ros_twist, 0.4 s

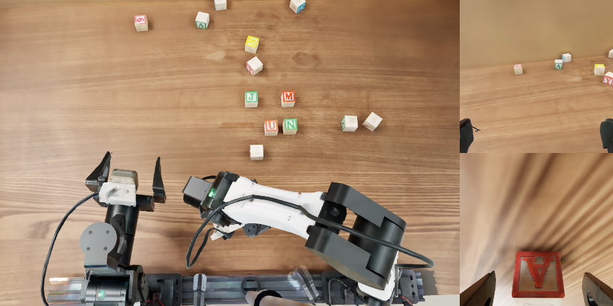R 176 -29 24, 18 -38 -91, 90 43 0, 61. L 243 232 181, 99 -11 -8, -12 -99 -7, 94. Camera 21 46 902, 31 0 -95, -2 -100 0

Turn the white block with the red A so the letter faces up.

right_twist: {linear: {x: -0.002, y: 0.002, z: -0.001}, angular: {x: -0.02, y: 0.01, z: 0.00}}
right_gripper: {position: 0.022}
left_twist: {linear: {x: 0.000, y: 0.000, z: 0.000}, angular: {x: 0.00, y: 0.00, z: 0.00}}
left_gripper: {position: 0.094}
